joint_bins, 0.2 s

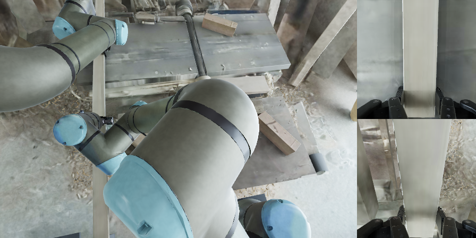R joints 132 -51 109 -170 -112 42, 462 162 20, 50 -3 -87, 6 100 0, 48. L joints 69 -36 63 -121 -90 -17, 801 147 15, 5 0 -100, 5 100 0, 48. Camera 66 1 799, 41 -17 -90, -19 -98 10

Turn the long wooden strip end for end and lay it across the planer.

128 122 128 134 128 128 24 128 124 128 132 128 128 22
